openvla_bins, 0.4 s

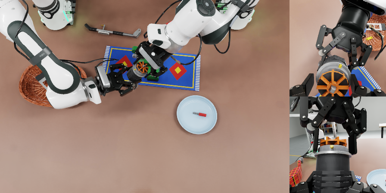R -35 -94 882, 91 -32 27, 38 90 -23, 61. L -14 -109 839, -53 40 75, -63 -77 -4, 67. Camera 1039, -2 -33 -94

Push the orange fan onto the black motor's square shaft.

128 128 128 128 128 128 60 128 128 129 128 128 128 194
